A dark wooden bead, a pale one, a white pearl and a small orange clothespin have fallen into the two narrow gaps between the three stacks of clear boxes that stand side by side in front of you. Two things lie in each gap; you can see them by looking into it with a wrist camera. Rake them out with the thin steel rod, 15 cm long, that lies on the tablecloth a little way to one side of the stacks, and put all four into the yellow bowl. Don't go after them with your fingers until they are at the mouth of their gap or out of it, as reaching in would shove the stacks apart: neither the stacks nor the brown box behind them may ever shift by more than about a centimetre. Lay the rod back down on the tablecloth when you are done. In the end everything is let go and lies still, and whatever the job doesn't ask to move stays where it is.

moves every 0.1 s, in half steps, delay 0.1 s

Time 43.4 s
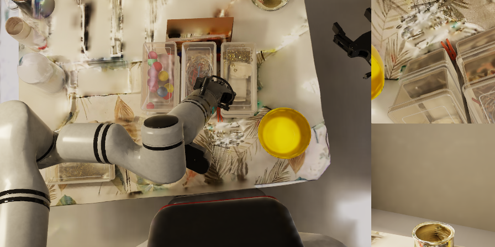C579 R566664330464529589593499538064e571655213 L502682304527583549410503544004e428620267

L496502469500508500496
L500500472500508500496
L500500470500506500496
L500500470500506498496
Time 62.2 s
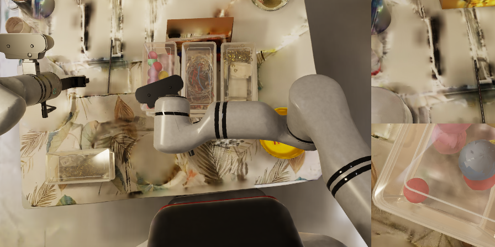C579 R478714281498600506594500535023e532623273 L414693314502593538600500495019e386611238

R499510504
R498508498500498500494
R498510498500498500494
R500506498500500500488e496488503
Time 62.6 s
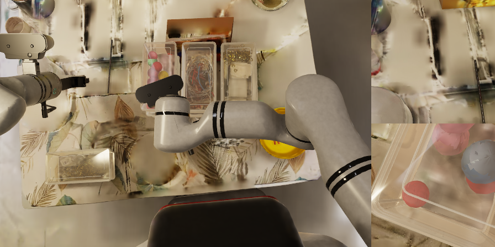C579 R478716282498600507594500535019e531622274 L414693314502593538600500495019e386611238

R502502500500500500490e497488506
R498500498498500500492
R496500498498500500494
R498500498500500500495
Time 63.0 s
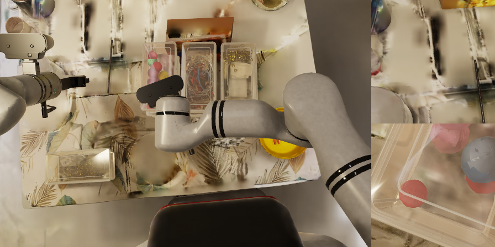C579 R478717282498600507594499535008e531621274 L414693314502593538600500495019e386611238

R499498496500500500495
R498498498500500500495
R500500500500500500504
hold
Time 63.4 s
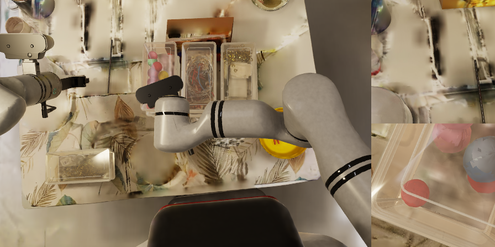C579 R478717282498600507594499535008e531621274 L414693314502593538600500495019e386611238

hold
hold
R501474492
R504448484
R541440491
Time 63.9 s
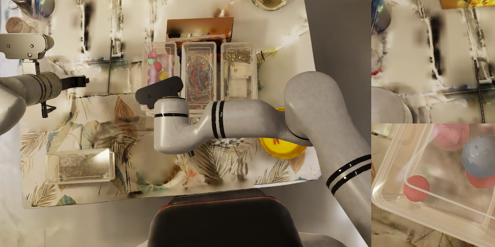C579 R478712279498600506594499535008e534619276 L414693314502593538600500495019e386611238

R582444502
R607452512
R608456510
R608464506
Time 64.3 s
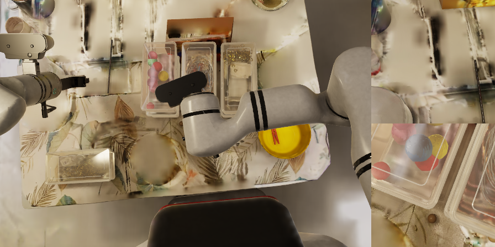C579 R496701279498600507593500536008e550615281 L414693314502593538600500495019e386611238

R610470506
R612480506
R612488506
R612498504
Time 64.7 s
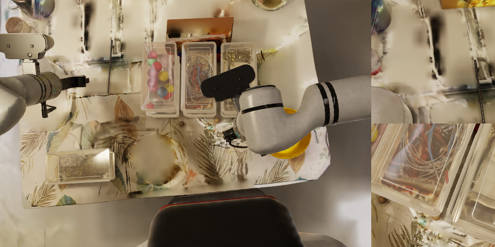C579 R514697280498600507593499536008e568612281 L414693314502593538600500495019e386611238

R612506504e615498452
R606522505e604506443
R598534502
R561550500
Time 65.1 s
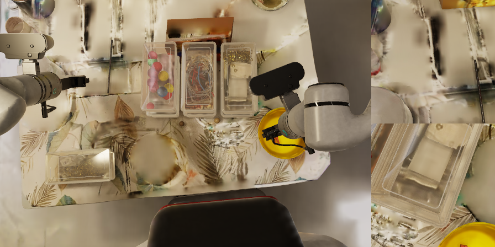C579 R538701280498600507593500536008e589612272 L414693314502593538600500495019e386611238

R526562499
R500554500
R496542498
R496520498500500502516
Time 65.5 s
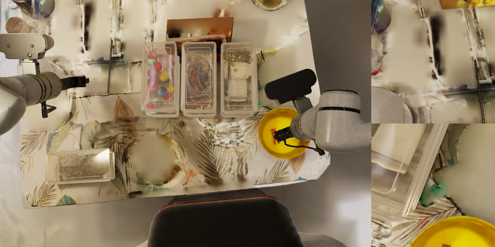C579 R541710281499600507594499535008e593615267 L414693314502593538600500495019e386611238

R499506496500500502516
R500500500500500500513
hold
hold
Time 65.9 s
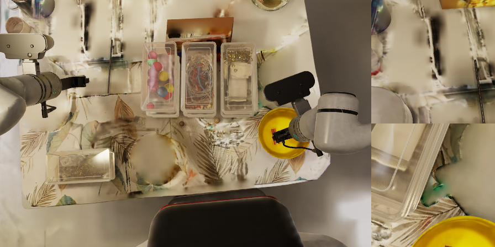C579 R541712280498600507594500535023e593616267 L414693314502593538600500495019e386611238

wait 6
R498458500
R498416500
R467422504504502501500
R439452500506506501500
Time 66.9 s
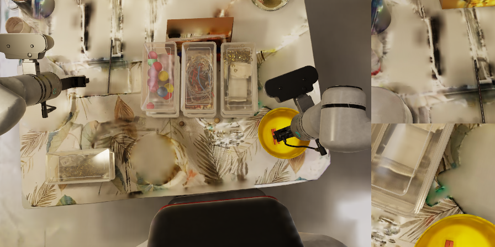C579 R539700280499600507594499533024e590613271 L414693314502593538600500495019e386611238

R402476496508506503500
R390488496508506503500e394542539
R384498493508504503505e386548528
R384502491508506503505
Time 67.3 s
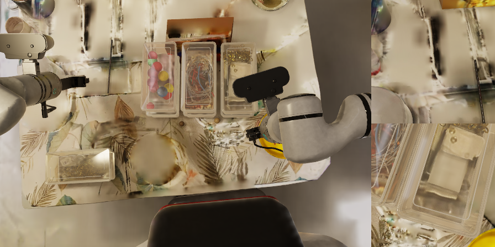C579 R522697280498599512596499527024e575616277 L414693314502593538600500495019e386611238

R384504491508506503505
R386508494510506503500
R388514492510508503500
R388516490508508503500
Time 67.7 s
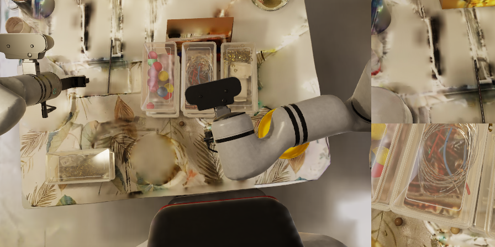C579 R496699279497598519598499519029e550621278 L414693314502593538600500495019e386611238

R402516492506506503500
R412514491506504503500
R438510494506504503500
R452508494
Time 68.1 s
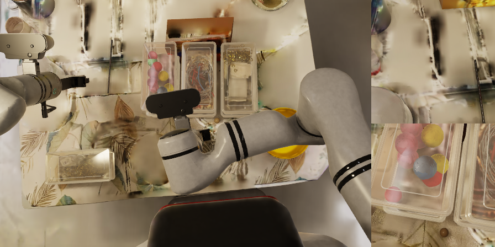C579 R480702278497597523599499515029e534622275 L414693314502593538600500495019e386611238

R476504499e478486497
R490500499e490486503
hold
hold
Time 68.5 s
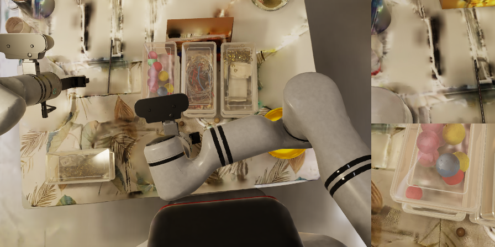C579 R477703278497597523599500515029e530621274 L414693314502593538600500495019e386611238

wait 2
R495516524
R493530541
R495530540
R495528526e494490501
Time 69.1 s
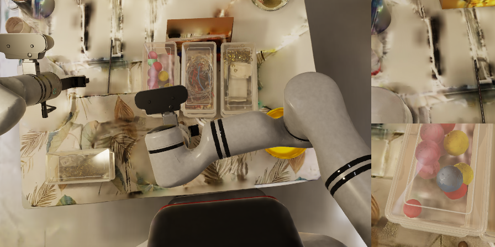C579 R476707284497597524599500515029e530621274 L414693314502593538600500495019e386611238

R495526520e492488503
R496520518
R498514514
R499514504
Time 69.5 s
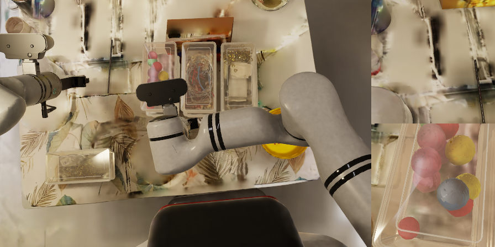C579 R475711288497597524599500515029e529620274 L414693314502593538600500495019e386611238

R500516502
R500518500e492490501
R500516500e490486503
R498510504
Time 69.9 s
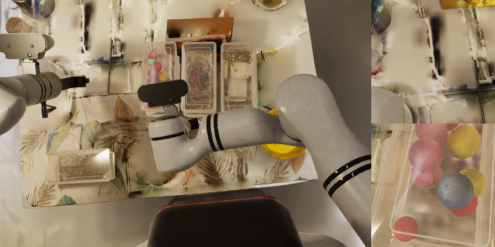C579 R475714287497597523599500515029e529620274 L414693314502593538600500495019e386611238

R499508504502502500494
R500508500500500500494
R498506500500500500488
R500502502500500500488e496492501
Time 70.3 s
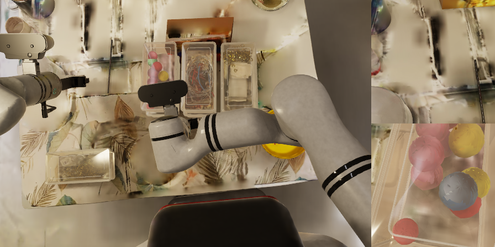C579 R475715288497597524599500515024e528619274 L414693314502593538600500495019e386611238

R500502498500500500488e496492501
R500500502500500500491
R500500500500500500493
R500500500500500500494
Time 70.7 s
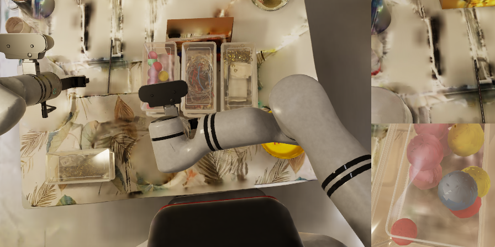C579 R475716288497597524599500515011e528618274 L414693314502593538600500495019e386611238

R500500502500500500495
R500500502500500500495
R500500500500500500504
hold
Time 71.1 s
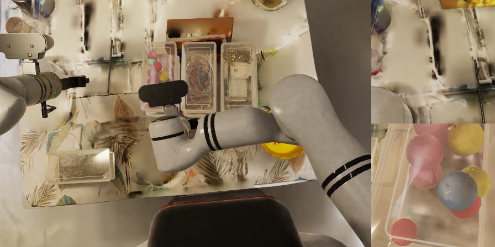C579 R475716288497597524599500514011e528618274 L414693314502593538600500495019e386611238

hold
hold
R501472492
R502446484
R540440487498500500500
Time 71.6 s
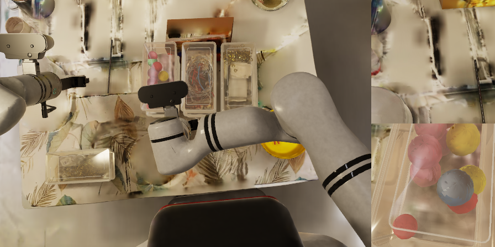C579 R476712286497597524599500515011e529617275 L414693314502593538600500495019e386611238

R580448488494500499500
R606454493492502497500
R608456494494504497500
R608464494494504497500
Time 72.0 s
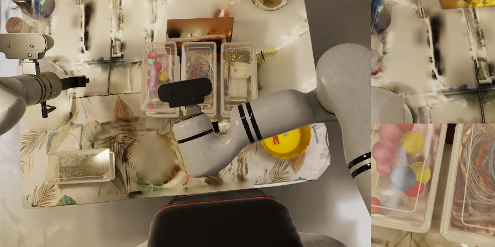C579 R493701282497598519599500515011e545610282 L414693314502593538600500495019e386611238

R608470492492502499500
R612480490492502499500
R612488490492502499500
R612502490492502499500e618504473
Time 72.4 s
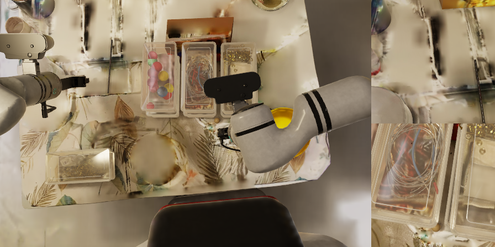C579 R514696279498599513599500516011e566606282 L414693314502593538600500495019e386611238

R614510488490504497500e618508461
R606522487492504497500
R596532488492504499500
R559550493
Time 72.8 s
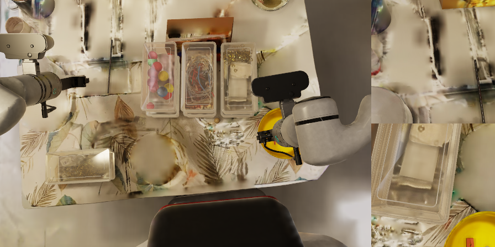C579 R533699277499600508599500516011e584607277 L414693314502593538600500495019e386611238

R526564499
R502556498
R499542496e500540484
R496522499500500500514e499526490
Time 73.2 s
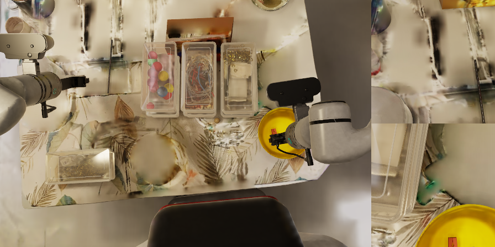C579 R539710276500600507599499515011e590612272 L414693314502593538600500495019e386611238

R498508498500500500514
R498500502502500500511
hold
hold
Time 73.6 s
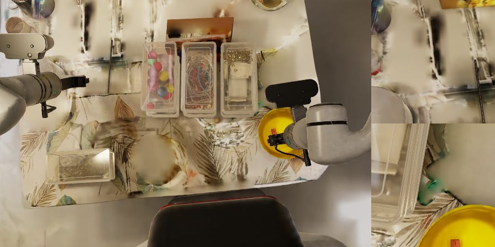C579 R538712276500600507599499515023e589614271 L414693314502593538600500495019e386611238

hold
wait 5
R500458500
R498416500
R469422508504504501500
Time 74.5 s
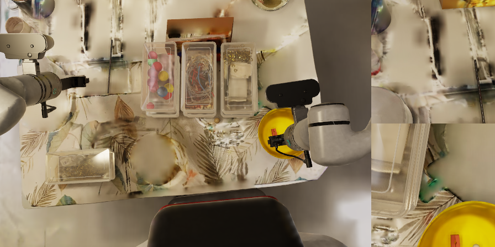C579 R538704276499600507599500514023e587613273 L414693314502593538600500495019e386611238

R442448509508508499500
R407476504510506501506e404532538
R391492502512506502506e383546531
R385508501512508502506
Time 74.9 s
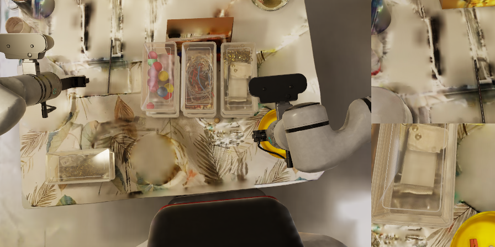C579 R523697278500599514600499505028e574612279 L414693314502593538600500495019e386611238

R387514502514508502500
R405520500512506502500
R418522498508504501500
R442516499506504499500
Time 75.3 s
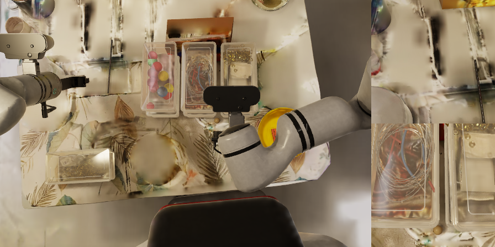C579 R503701279501598522600500498030e553619280 L414693314502593538600500495019e386611238

R458512499504502501500e453518488
R480506499e479514491
R492502499
hold
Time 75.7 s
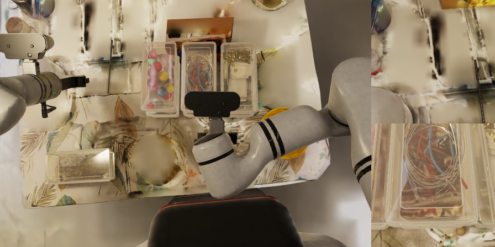C579 R498702278501597524600500497030e546621279 L414693314502593538600500495019e386611238

hold
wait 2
R501516524
R503530541
R505530541
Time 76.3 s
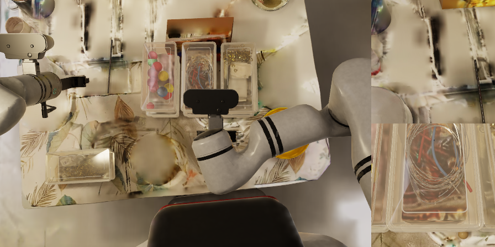C579 R498705282501597524600500498030e547622278 L414693314502593538600500495019e386611238

R502528529
R501526522
R502522518
R499516510
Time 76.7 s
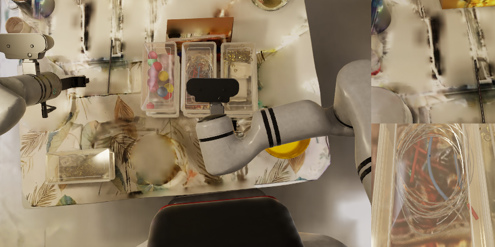C579 R498710288501597524600500497030e549623278 L414693314502593538600500495019e386611238

R499514504
R500516500
R500516500
R498516500
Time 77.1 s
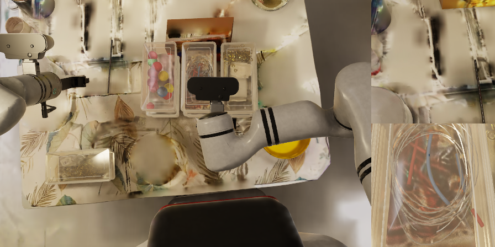C579 R499713288501597524600500497030e549624277 L414693314502593538600500495019e386611238

R498512502
R500510500500500498494
R500508502502500498494
R498504500500498500488
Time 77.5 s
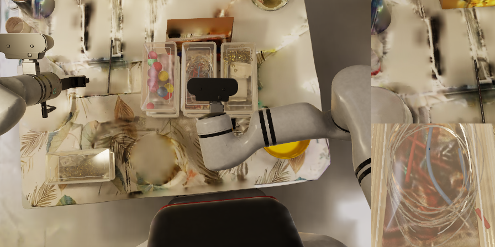C579 R499716288502597524600499497026e548625277 L414693314502593538600500495019e386611238

R498502500500500502488e499490506
R500500500500500500488e499490506
R500500502500500500490
R500500502500500500492
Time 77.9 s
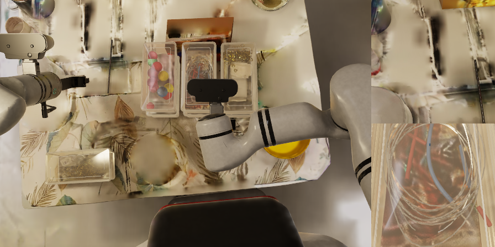C579 R499716289501597524600499497014e548624277 L414693314502593538600500495019e386611238

R500500500500500500492
R498498500500500500495
R498498500500500500504
hold
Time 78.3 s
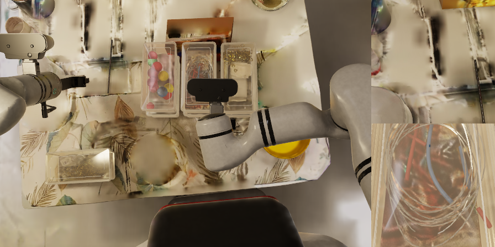C579 R498716289501597524600499497014e548624277 L414693314502593538600500495019e386611238

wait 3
R499474492
R500448484
R539442481496500501500
R579448478492502501500
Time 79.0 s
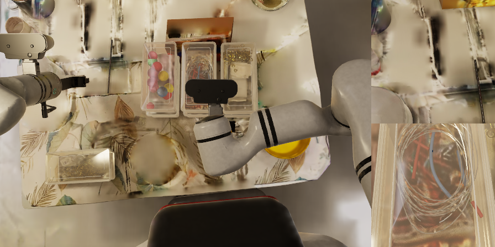C579 R499708285500597522600501498014e552621279 L414693314502593538600500495019e386611238

R606454491490504499500
R605452501490502499500
R612464508488502498500e617476483
R614476506488502498500e619480469
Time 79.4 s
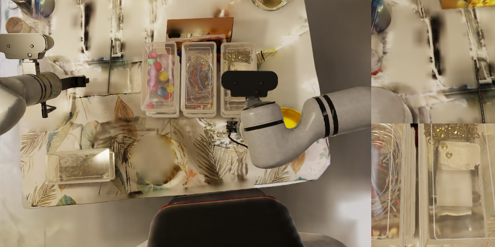C579 R519698284500599515600501499014e571615279 L414693314502593538600500495019e386611238

R611508496488504498500
R600530489488502498500
R562552490492502499500
R527564495
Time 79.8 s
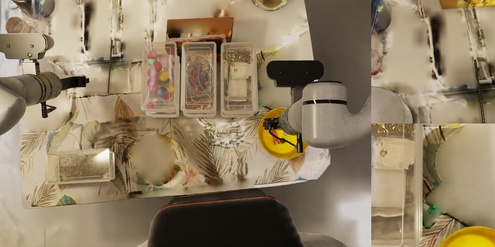C579 R538703283501600507600499498014e587615272 L414693314502593538600500495019e386611238

R502556498
R499542496e498536482
R498522498500500500514e500524488
R501508496500502500510
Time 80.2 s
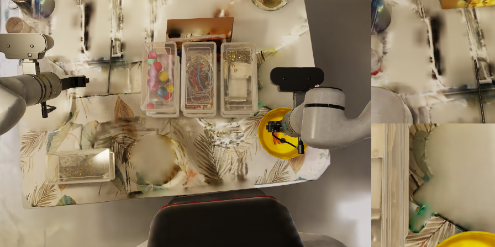C579 R538712282501600507600499498016e589619269 L414693314502593538600500495019e386611238

R502502500500500500507
hold
hold
hold
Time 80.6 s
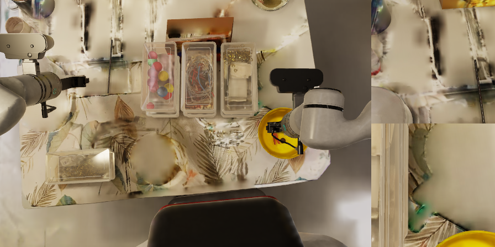C579 R538712282501600507600499498023e589620269 L414693314502593538600500495019e386611238

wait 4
R500454500
R500410500
R513388506
R532386504
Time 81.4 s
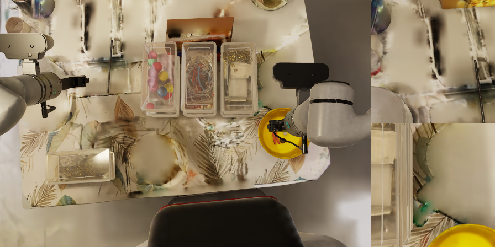C579 R538698282500600506600500498023e591613270 L414693314502593538600500495019e386611238

R542404503e535442490
R544424504e537454480
R541452497
R534466500
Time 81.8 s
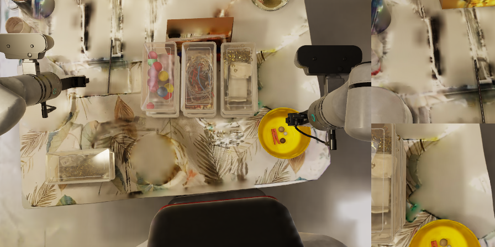C579 R546681282500600507600500498023e597603269 L414693314502593538600500495019e386611238

R518484498
R508496499
hold
hold
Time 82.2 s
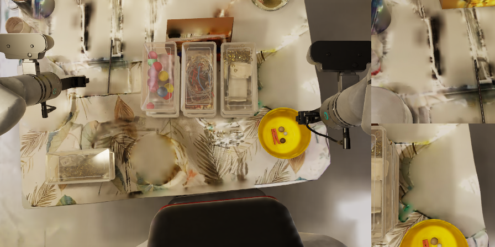C579 R548680282501600507600499497023e599600267 L414693314502593538600500495019e386611238

hold
hold
hold
hold
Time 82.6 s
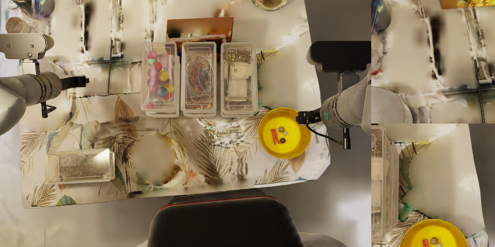C579 R548680282501600507600499498023e599600267 L414693314502593538600500495019e386611238

hold
hold
hold
hold
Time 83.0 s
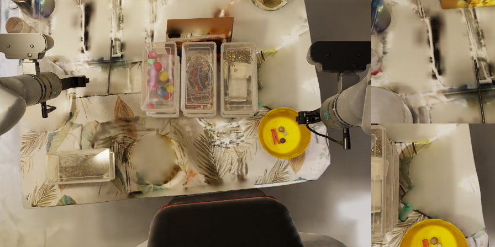C579 R548680282501600507600499498023e599600267 L414693314502593538600500495019e386611238

hold
hold
hold
hold
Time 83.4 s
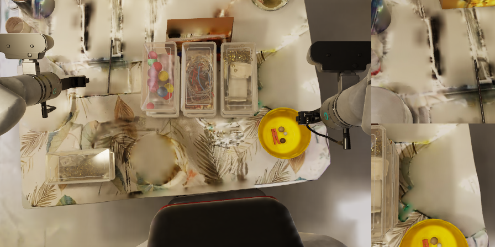C579 R548680282501600507600499498023e599600267 L414693314502593538600500495019e386611238

done
